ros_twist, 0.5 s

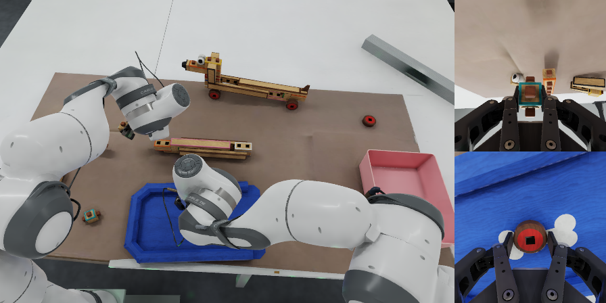R 310 97 24, -1 0 -100, -19 -98 0, 56. L 576 381 124, 13 69 -71, -98 19 0, 32. Camera 0 -1 975, 51 1 -86, 6 -100 2

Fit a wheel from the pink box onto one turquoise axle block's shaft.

right_twist: {linear: {x: 0.002, y: -0.025, z: 0.136}, angular: {x: 0.00, y: 0.00, z: 0.02}}
right_gripper: {position: 0.078}
left_twist: {linear: {x: -0.002, y: 0.002, z: 0.001}, angular: {x: 0.01, y: 0.00, z: 0.01}}
left_gripper: {position: 0.000}
